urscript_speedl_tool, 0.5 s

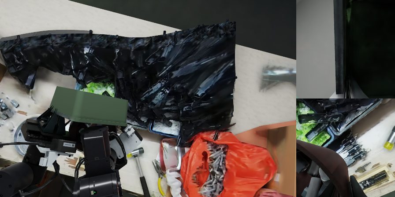R -20 689 41, 7 90 43, 65 28 -70, 14. L -129 533 120, 36 -35 86, 79 61 -9, 3. Camera 890, 13 96 25, 99 -13 0

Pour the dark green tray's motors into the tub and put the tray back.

speedl(in_tool([0.072, 0.126, 0.001, -0.11, 0.11, 0.20]), a=5) # right
rq_move(234) # right
speedl(in_tool([-0.059, -0.030, 0.061, -0.43, -0.69, -0.18]), a=5) # left
rq_move(255) # left
